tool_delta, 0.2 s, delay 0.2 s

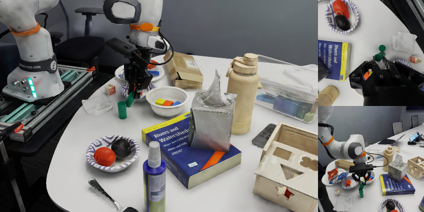R -86 485 883, -19 97 -16, -61 2 79, 33. Camera 577, 0 52 86, 100 0 0

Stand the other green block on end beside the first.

R490498504500497499467
